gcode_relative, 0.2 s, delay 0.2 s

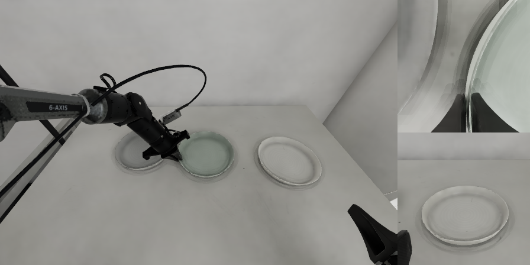R 177 -282 156, 97 7 -23, 7 -100 -2, 88. L 389 88 26, 9 -40 -91, 23 -88 41, 3. Camera 87 21 430, 71 0 -70, 0 -100 0

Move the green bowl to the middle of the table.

T1 G91 G1 X1.1 Y-1.7 Z0.6 A0.6 B1.8 C-0.8 S47.9
T2 G91 G1 X0.0 Y0.0 Z0.0 A-0.1 B0.0 C0.2 S25.3
